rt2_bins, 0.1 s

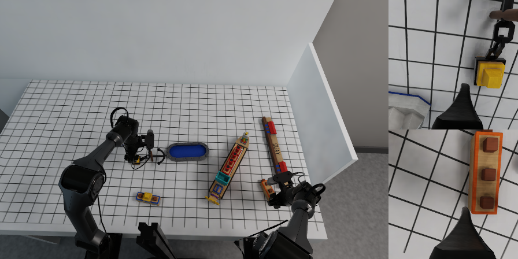R 183 -372 73, 24 8 -97, 33 -95 0, 55. L 351 225 78, -1 7 -100, -99 -10 0, 62. Camera -101 -35 988, 54 0 -84, 3 -100 2

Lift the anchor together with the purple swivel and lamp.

0 128 128 128 128 128 128 114 128 128 128 128 128 128 96
